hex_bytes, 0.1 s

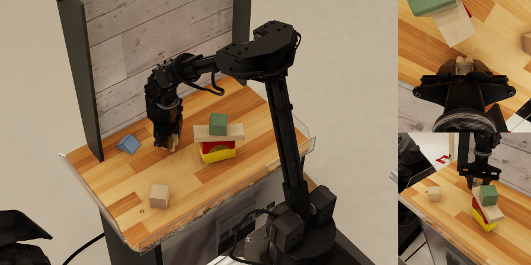R -64 926 802, 0 100 0, -41 0 -91, 25. Camera 966, -1 75 66, 100 1 0

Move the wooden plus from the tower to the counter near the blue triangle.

8007FF81D800800800B86
